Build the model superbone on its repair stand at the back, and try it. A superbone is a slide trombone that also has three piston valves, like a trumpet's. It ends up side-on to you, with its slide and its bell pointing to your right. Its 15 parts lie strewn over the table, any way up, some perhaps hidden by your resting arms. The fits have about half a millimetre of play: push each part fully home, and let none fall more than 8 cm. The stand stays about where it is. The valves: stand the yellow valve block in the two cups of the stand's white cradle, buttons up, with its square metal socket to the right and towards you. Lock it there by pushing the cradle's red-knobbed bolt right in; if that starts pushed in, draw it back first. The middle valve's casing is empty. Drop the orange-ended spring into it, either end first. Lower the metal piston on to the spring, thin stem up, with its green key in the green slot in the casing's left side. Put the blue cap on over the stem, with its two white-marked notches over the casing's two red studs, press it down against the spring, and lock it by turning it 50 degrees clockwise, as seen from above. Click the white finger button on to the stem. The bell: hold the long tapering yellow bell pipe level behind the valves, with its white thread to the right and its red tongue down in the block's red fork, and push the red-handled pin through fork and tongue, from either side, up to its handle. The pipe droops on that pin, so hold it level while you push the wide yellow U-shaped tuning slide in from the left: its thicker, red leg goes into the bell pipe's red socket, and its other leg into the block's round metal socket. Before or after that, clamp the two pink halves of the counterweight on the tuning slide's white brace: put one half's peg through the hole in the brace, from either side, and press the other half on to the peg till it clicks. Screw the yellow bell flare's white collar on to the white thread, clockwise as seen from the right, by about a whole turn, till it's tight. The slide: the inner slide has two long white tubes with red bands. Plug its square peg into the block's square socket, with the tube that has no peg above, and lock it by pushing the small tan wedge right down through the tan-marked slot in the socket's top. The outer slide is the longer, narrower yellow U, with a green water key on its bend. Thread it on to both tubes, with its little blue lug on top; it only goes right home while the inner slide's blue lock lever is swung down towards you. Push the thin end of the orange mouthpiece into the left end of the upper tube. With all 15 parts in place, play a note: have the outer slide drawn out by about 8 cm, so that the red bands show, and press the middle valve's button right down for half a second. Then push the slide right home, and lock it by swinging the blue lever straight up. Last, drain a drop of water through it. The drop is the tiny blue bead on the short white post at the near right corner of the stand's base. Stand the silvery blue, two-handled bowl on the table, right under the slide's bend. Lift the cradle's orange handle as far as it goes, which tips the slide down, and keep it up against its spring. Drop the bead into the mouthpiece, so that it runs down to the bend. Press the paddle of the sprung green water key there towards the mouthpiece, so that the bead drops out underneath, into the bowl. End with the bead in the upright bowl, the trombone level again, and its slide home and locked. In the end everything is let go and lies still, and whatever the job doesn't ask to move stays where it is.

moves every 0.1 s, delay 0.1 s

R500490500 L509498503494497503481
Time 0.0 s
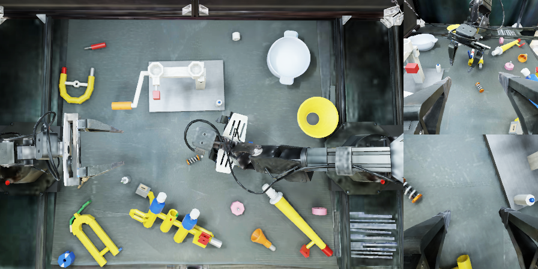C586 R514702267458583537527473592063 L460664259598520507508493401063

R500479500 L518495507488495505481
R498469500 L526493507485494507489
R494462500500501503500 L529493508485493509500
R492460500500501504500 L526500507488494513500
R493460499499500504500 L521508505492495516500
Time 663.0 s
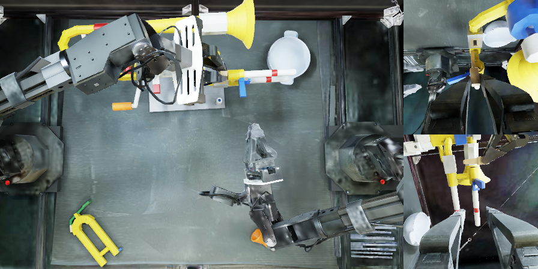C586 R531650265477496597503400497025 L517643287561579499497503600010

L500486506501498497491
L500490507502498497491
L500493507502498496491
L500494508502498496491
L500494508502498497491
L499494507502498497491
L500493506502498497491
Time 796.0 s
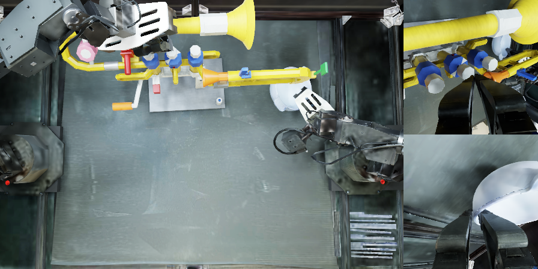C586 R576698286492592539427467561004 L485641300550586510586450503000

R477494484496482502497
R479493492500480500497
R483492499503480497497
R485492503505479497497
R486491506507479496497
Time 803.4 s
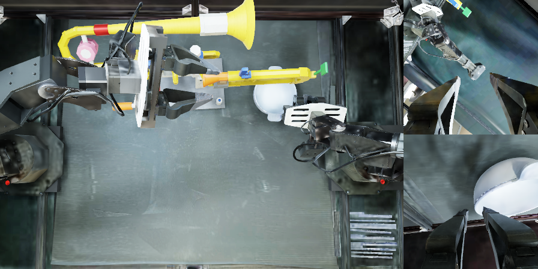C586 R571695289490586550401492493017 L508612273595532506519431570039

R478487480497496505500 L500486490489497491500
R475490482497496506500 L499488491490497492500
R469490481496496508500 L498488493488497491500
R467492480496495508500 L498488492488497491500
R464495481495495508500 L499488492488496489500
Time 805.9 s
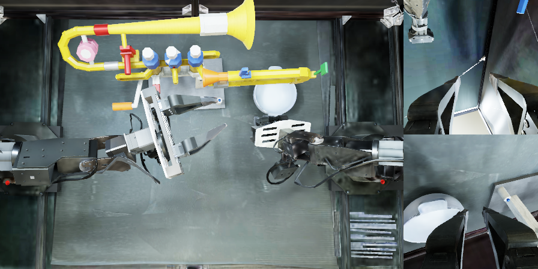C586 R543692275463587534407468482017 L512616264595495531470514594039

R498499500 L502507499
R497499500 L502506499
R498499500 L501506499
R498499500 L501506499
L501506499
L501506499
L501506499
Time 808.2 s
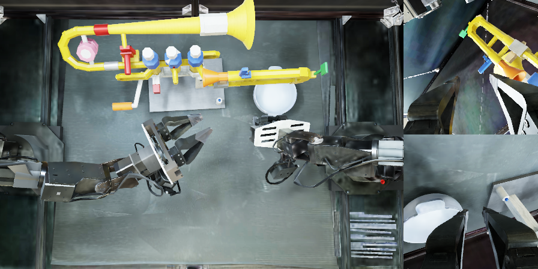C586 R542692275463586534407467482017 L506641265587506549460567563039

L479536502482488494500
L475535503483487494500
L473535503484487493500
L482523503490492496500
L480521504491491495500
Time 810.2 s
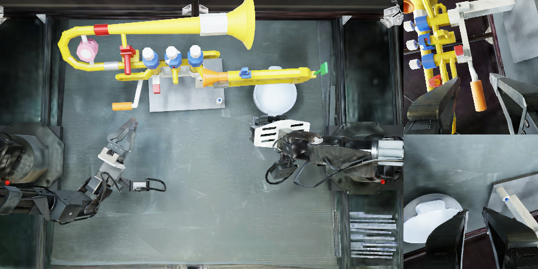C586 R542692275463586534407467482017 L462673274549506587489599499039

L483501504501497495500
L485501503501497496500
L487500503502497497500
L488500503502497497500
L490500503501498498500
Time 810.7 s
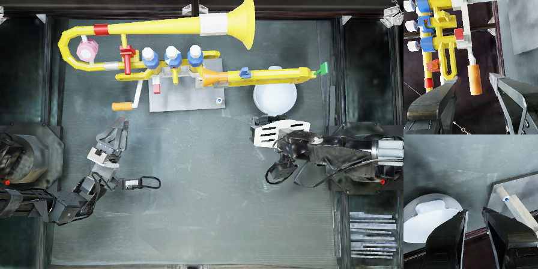C586 R542692275463586534407467482017 L455673274544501590497600500039

L492500503501499498500
L492500502501499498500
L493500502
L493500502501499498500
L494500502
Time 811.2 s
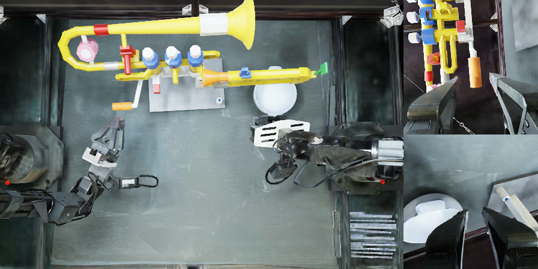C586 R542692275463586534407467482017 L453673275543499590500600501039

L496500502
L497500502
L497501501
L497500501
L497501502
L498500502
L498500502
L498500502
L500501509
L503501515501500501500
L501502515
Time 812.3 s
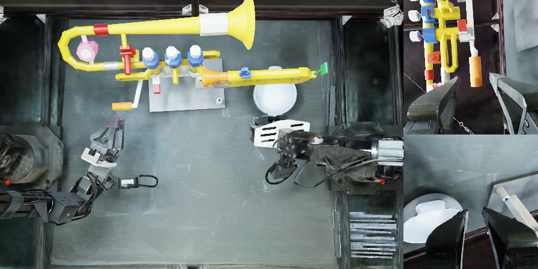C586 R542692275463586534407467482017 L453673276543498590501600501039

L501502515
L502502513
L501502512
L501502511
L501501510
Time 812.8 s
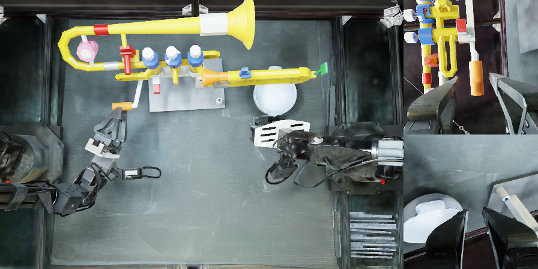C586 R542692275463586534407467482017 L454673280543498590501600502039

L500502509
L500502508
L500501508
L500502508
L499502508
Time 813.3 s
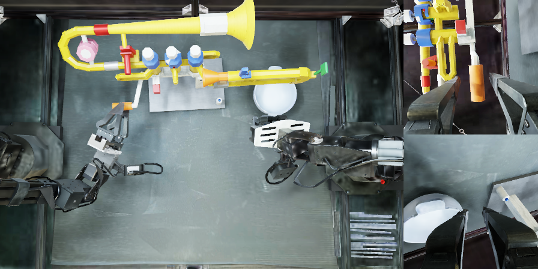C586 R542692275463586534407467482017 L456673283543498590500600502039

L499501506
L498501504
L498501503500500500461
L498501503500500501461
L497501503500500501475
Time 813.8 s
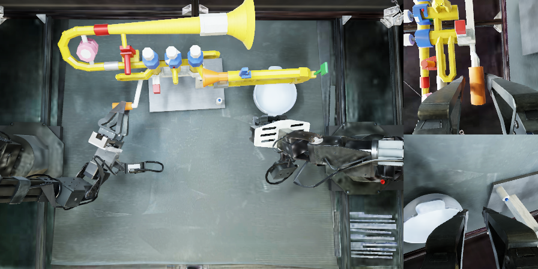C586 R542692275463586534407467482017 L456673283543498590500600502018

L497500503501499500483
L497500503501499500483
L497500503501499500483
L497499503
L497499503
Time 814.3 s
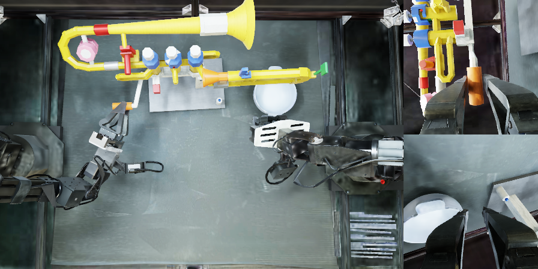C586 R542692275463586534407467482017 L456674283543498590500600502018

L497499503
L497499503
L497499503
L498500503
L498499503
L498499502
L498499503
L498495502500500503490
L499490501500500506490
L500487501500500507490
L501487500500500508490
L501486500500499508490
L501486500499499507490
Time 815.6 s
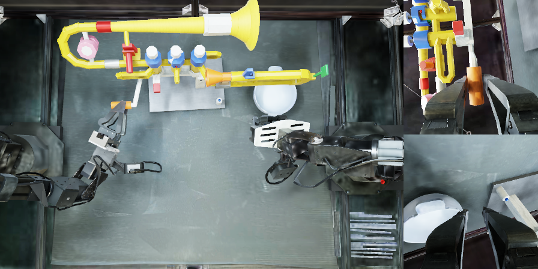C586 R542692275463586534407467482017 L457670283543503590489599502018

L502485500499499506490
L502485500499500506490
L503485500499500506490
L503485500499499506490
L503485500499499506490
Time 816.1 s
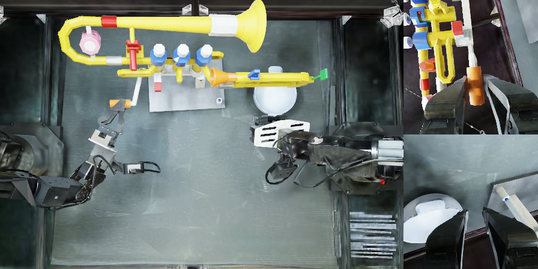C586 R542692275463586534407467482017 L458664284543509590477597501018

L504484500499499506490
L505484500499500506490
L505484500499500506490
L505484500499500506490
L506483500499499506490
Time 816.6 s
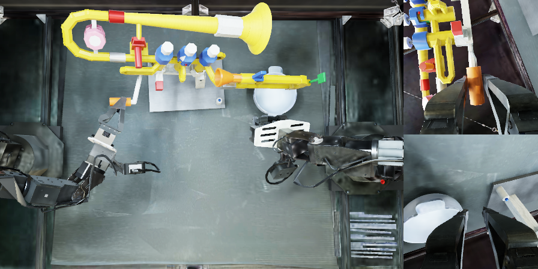C586 R542692275463586534407467482017 L460659284541514590466594501018

L506483500499499506490
L507483500499500506490
L508482500499500506490
L508482500499500506490
L509481500499500505490
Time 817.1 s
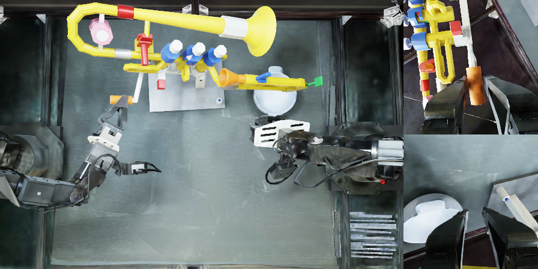C586 R542692275463586534407467482017 L462654284538520590454589500018

L510481500499500506490
L510481500499500506490
L511481500499501505490
L511482500499501504490
L511483500499501504490
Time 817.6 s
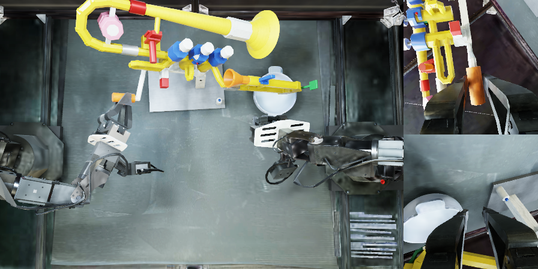C586 R542692275463586534407467482017 L465650284535525590444583499018

L510484500500500503490
L510486500500500502490
L509487500
L508488500500501500490
L508489500
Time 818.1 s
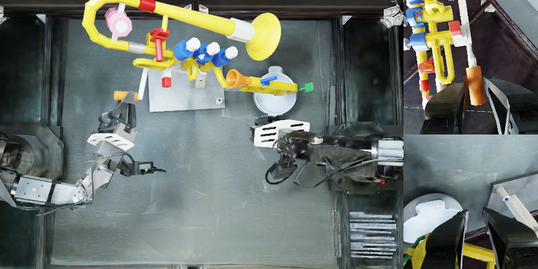C586 R542692275463586534407467482017 L467647284533528590438578498018

L508489500500501499490
L507490500
L506491500
L506491500
L506490500
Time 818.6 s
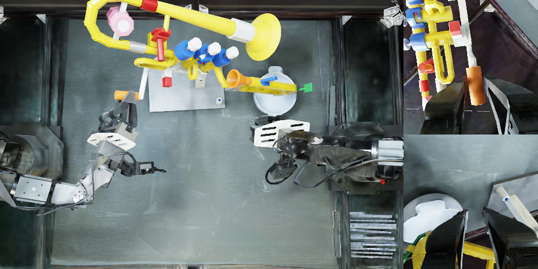C586 R542692275463586534407467482017 L468647284532529590437577498018

L506491500
L507491500
L507491500
L506491500
L506491500
R489501505504501497496 L505493500
R479502512509503493500 L504494500501501499490
R469502515513504490500 L504494500
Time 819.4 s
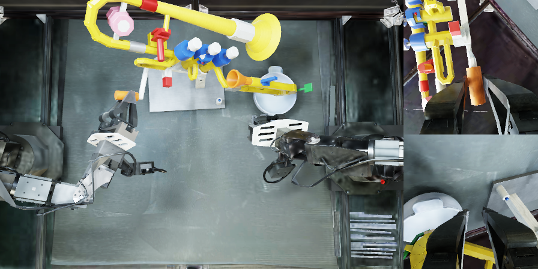C586 R540693277465586536406469483015 L468647284532530590437577497018

R465502514516504489500 L504494500
R464500513516503489500 L504494500
R468500512514502490500 L504494500
R478499507509502494500 L504494500
R482498505507502496500 L503494500
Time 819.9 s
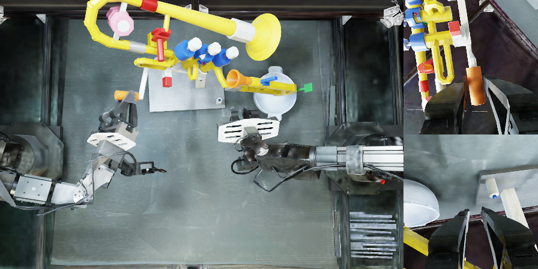C586 R526695283483580557402489485014 L468647284532530590436577497018

R483498504507501496500 L503495500
R486498503506501496500 L503495500
R487497502505501497500 L503495500
R489496502505500498500 L503496500
R490496501504500498500 L502495500
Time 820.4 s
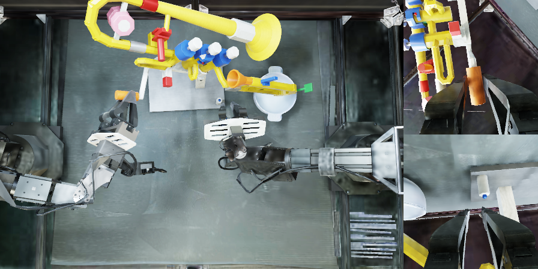C586 R521696286489577563401496488014 L468647284532530590436577497018

R491497500504500498500 L502495500
R490496500504500498500 L503496500
R492497500503499498500 L503496500
R492496499503499499500 L502495500
R493496499 L502495500
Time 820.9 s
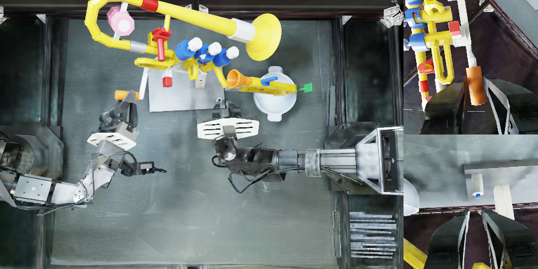C586 R519696287492574567401499489014 L468647284532530590436577497018

R494495498502499499500 L503496500
R495495497 L503496500
R496496497 L502495500
R497496497 L502495500
R497495497 L503496500
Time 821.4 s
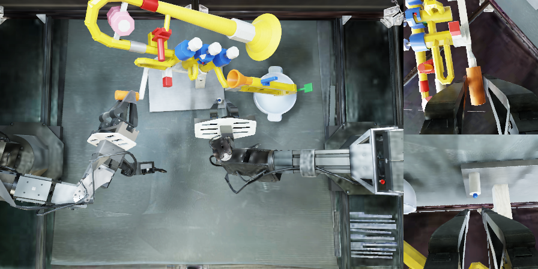C586 R517696287493573568401500490014 L468647284532530590436577497018

R497495497 L503496500
R498496497 L503496500
R498496497 L503496500
R498496497 L503495500
R498496497 L502496500
R498496497 L502496500
R498496497 L502496500
R498496498 L502496500
R498496499 L502496500
R498496500 L502496500
R499497500 L502496500
R499497500 L502496500
R499497500 L502496500
R499497500 L501497500
R499497500 L501497500
R499497500 L501497500
R499497500 L501497500
R499497500 L501497500
R499497500 L501497500
R499498500 L501497500
R499497500 L501497500
R499498500 L501497500
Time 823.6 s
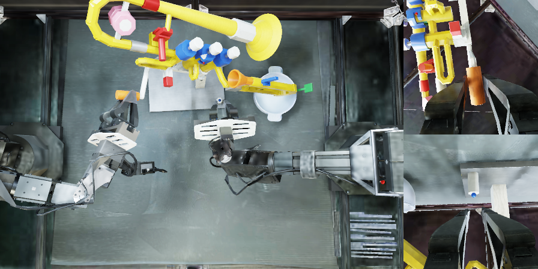C586 R517696286493573568401501489014 L468646284533529590436577498018

L500498500
L500498500
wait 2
L500498500
L500498500
L500498500
hold
R500502501
R500504503
R501507504
R501509505
R503511506
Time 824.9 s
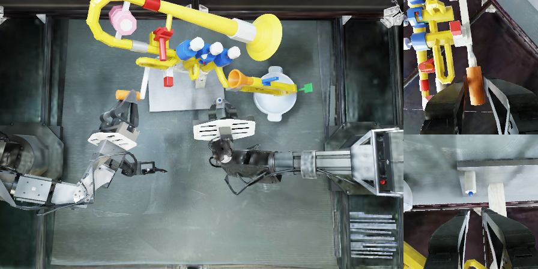C586 R516695286491573568401499487014 L468646284533529590437577498018

R505513508
R506514509
R507515510
R507515507
R508513505
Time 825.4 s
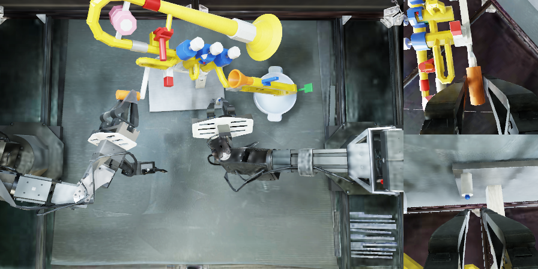C586 R515697288490573568401498487014 L468646284533529590437578498018

R508513504
R508513504
R508513503
R509513504
R509513504
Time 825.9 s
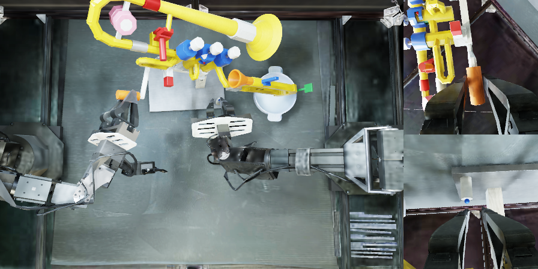C586 R515699288490572568401498487014 L468646284533529590437578498018

R509513504
R508513503
R508513504
R508512504
R508510503
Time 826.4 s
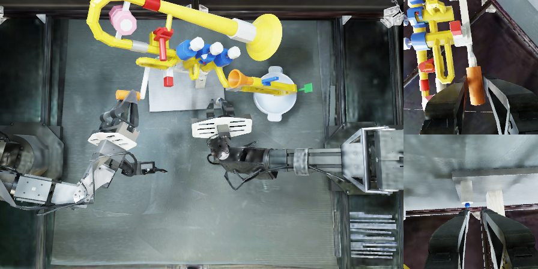C586 R515700288490573568401498487014 L468646284533529590437578498018

R508509503
R508509503
R508509503
R508509504
R509509504
R508508503
R500500500500500500500
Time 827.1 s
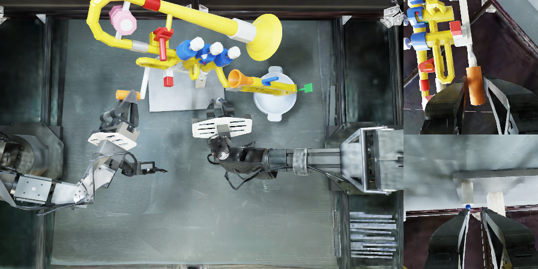C586 R515700288490573568401499487014 L468646284533529590437578498018

hold
hold
hold
R502501501
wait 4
R503499501
R505498503500501499500
R506496503500502498500
R507496504
R507495504
R505495504
R505496503
R503498502
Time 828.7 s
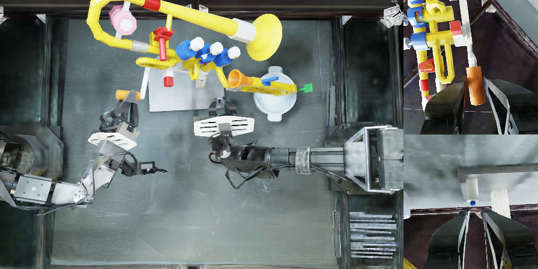C586 R517699289492573568401500488014 L468646284533529590437578498018

R502499501
R502499501
R503499501
R502498501
R502499501
R502499501
R502499501
R502499501
R502499501
R502499501
R502499501
hold
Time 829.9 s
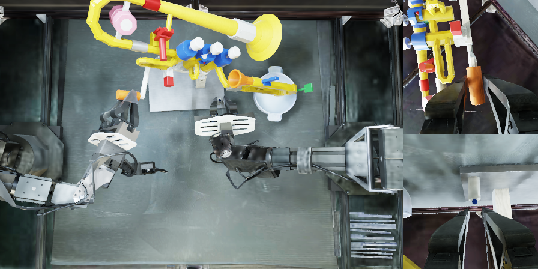C586 R517699289492573568401500488014 L468646284533529590437578498018

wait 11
R499502500
R498505500501500500500
R498505500
R498506500
R499508499
R499509499
